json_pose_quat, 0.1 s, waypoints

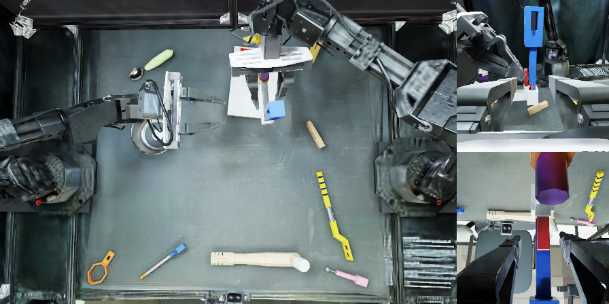R 154 -72 214, -61 -1 -79, 9 -99 -6, 33. L 129 25 236, -5 -100 1, -100 4 -6, 34. Camera 1 -7 855, 8 2 -100, 0 -100 -2
{"right": {"position": [0.154, -0.072, 0.214], "rotation": [0.015, -0.946, -0.055, 0.321], "gripper": 0.033}, "left": {"position": [0.129, 0.025, 0.236], "rotation": [0.500, 0.470, -0.522, 0.507], "gripper": 0.034}}

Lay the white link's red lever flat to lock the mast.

{"right": {"position": [0.157, -0.074, 0.214], "rotation": [0.019, -0.949, -0.051, 0.310], "gripper": 0.035}, "left": {"position": [0.130, 0.025, 0.236], "rotation": [0.499, 0.471, -0.521, 0.508]}}
